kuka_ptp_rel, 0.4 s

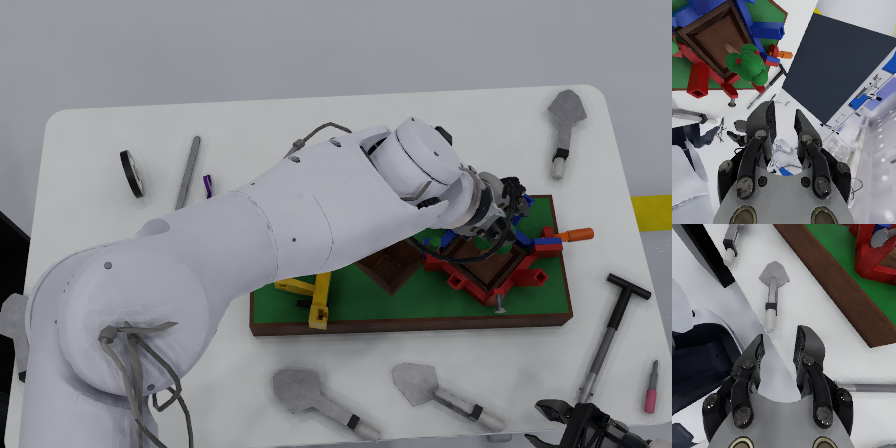R joints 5 -21 -83 -116 -38 15 -35, 232 -211 66, 48 72 -50, 85 -53 5, 37. L joints -18 -92 39 -70 -121 23 -17, 467 -174 244, 12 -66 -74, 39 -66 65, 23. Camera 139 72 1019, 39 -2 -92, -6 -100 0

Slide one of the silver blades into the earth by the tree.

R: PTP_REL {A1 -5.25, A2 -1.89, A3 3.39, A4 0.35, A5 2.37, A6 1.66, A7 -0.43}
R: GRIP(37.9)
L: GRIP(23.6)
